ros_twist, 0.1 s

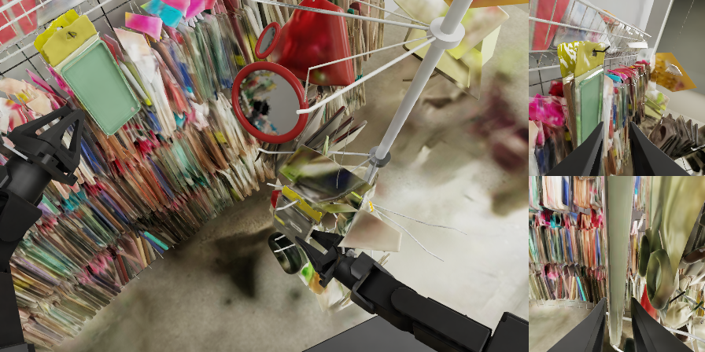R 379 -16 615, 90 42 -13, 43 -90 0, 24. L 603 283 904, 71 -71 1, -69 -69 22, 24. Camera 186 153 1380, 41 -17 -90, -39 -92 0

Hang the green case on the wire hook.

right_twist: {linear: {x: 0.000, y: 0.000, z: 0.000}, angular: {x: 0.00, y: 0.00, z: 0.00}}
right_gripper: {position: 0.025}
left_twist: {linear: {x: 0.000, y: 0.000, z: 0.000}, angular: {x: 0.00, y: 0.00, z: 0.00}}
left_gripper: {position: 0.025}
